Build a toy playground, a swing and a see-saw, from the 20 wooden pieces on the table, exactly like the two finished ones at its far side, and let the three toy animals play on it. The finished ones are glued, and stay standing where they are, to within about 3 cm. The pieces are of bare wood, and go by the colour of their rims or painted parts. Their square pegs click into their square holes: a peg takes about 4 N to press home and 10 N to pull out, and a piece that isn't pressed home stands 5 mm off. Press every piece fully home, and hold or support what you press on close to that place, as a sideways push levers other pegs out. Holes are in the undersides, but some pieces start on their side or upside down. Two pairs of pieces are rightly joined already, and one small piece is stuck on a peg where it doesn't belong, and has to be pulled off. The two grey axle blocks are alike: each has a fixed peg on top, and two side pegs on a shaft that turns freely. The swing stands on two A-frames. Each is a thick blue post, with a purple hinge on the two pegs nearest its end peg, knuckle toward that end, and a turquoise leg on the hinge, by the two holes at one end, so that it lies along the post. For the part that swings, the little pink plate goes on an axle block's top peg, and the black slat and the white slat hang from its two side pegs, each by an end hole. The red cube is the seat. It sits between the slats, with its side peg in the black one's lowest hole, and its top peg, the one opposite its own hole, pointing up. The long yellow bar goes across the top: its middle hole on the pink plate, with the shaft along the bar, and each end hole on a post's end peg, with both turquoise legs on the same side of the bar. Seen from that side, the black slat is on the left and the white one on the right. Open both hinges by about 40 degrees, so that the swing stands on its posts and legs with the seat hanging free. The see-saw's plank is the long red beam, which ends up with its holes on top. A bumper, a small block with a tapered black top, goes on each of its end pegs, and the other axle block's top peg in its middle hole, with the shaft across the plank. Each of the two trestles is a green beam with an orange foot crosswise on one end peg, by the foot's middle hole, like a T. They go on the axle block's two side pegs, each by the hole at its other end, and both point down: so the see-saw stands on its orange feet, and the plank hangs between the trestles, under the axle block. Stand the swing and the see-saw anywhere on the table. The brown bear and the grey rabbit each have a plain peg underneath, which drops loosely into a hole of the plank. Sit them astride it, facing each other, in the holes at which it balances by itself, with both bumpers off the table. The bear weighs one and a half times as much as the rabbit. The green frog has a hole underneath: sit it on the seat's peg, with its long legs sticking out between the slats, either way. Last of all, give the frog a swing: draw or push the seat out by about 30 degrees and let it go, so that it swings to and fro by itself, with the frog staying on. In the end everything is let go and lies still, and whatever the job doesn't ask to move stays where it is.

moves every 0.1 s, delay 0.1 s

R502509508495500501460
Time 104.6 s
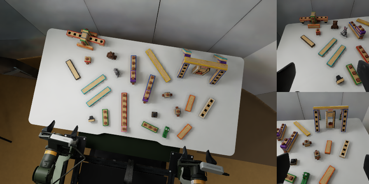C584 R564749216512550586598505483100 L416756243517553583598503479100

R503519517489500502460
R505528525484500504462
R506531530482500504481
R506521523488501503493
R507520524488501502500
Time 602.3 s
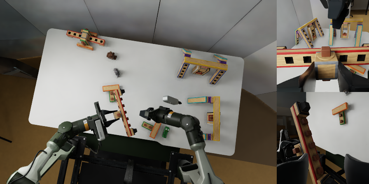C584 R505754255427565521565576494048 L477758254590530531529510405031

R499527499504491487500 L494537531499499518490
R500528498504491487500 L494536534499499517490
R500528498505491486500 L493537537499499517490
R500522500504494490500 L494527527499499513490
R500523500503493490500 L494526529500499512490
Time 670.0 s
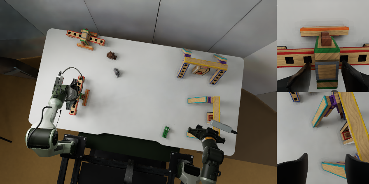C584 R577766238513589544595501470049 L413806277501600500520499598050

hold
hold
hold
hold
hold
L500486502501501500500
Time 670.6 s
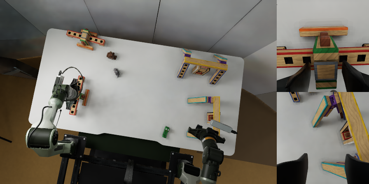C584 R577766238513589544595501469049 L413806278501600501521499598050

L501472503
L505469513502509500500
L510472521504517501500
L514482527504523501500
L516489529504526501500
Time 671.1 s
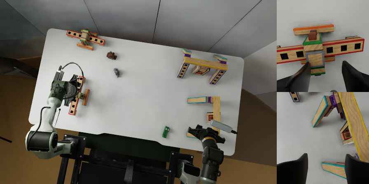C584 R577766238513589544595501469049 L415796286502600506534494594050

L516496528503526502500
L517499527502526502500
L518500527502526502500
L518500527503527502500
L520501527503527503500
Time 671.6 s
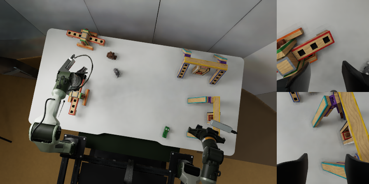C584 R577766238513589544595501469049 L421796297503600509562491578050

L521501527503526503500
L522502527503526503500
L521502526503526503500
L522503526504526503500
L523503525504526503500
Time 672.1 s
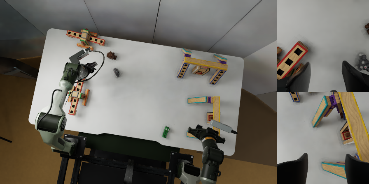C584 R577766238513589544595501469049 L431797311505599513587490547050

L524504525504526503500
L525504525504526504500
L526505525504526504500
L527505524504526504500
L528506524505526504500
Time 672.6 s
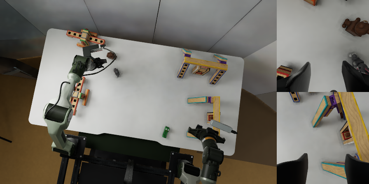C584 R577766238513589544595501469049 L440800321506598517598491517050

L528506524505526504500
L527507522505525504500
L524507519505522504500
L520506514504518503500
L513502509503511502500
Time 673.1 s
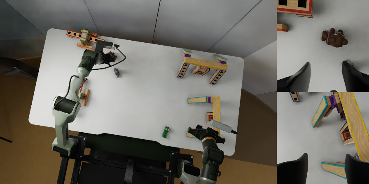C584 R577766238513589544595501469049 L451804331508597521598495483050

L510503507502508502500
L508504507502506501500
L508505506502506501500
L507505505502505501500
L507504506502505501500
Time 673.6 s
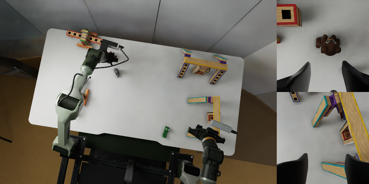C584 R577766238513589544595501469049 L455807334509597521596497473050

L508502507503505500500
L508502508503505500500
L507501507503504500500
L506499506503502500500
L504497504
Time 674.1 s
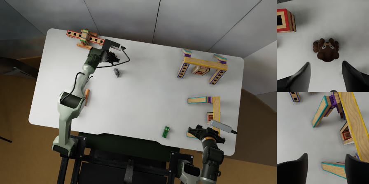C584 R577766238513589544595501469049 L456809335509597521594498467050

L503496504
L503496504
L503496503
L502496503
L501497502
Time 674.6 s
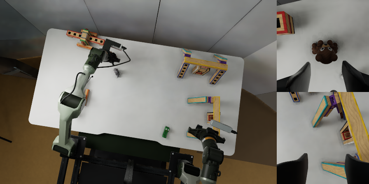C584 R577766238513589544595501469049 L457809336510597522594498467050

L500497501
L500498501
L500498500
hold
hold
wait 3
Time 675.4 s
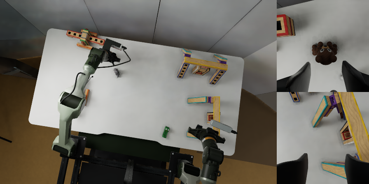C584 R577766238513589544595501469049 L457809336510597523594499466050

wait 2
L501507501
L501512503
L501515503
L501514503
L501512503
L501511504
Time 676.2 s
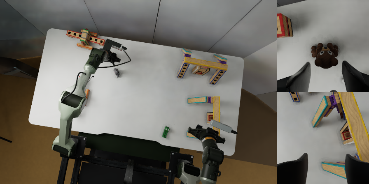C584 R577766238513589544595501469049 L458812337510597523594499466050

L502511505
L502512505
L501512504
L501510503
L501507502
